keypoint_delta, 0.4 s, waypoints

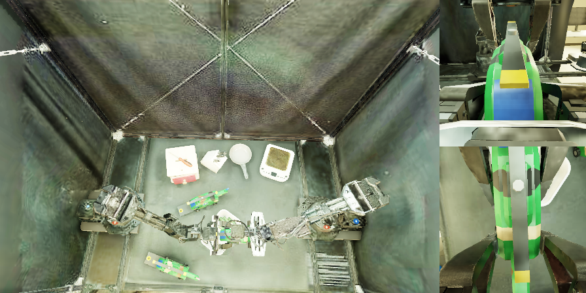R 112 1030 105, -33 94 2, 3 -1 100, 44. L 71 1065 107, 99 11 -4, -5 3 -100, 52. Camera 1244, 0 90 43, 100 0 0

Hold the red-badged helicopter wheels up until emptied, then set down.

R500500500500500481501500519 L500499500502499541498501459
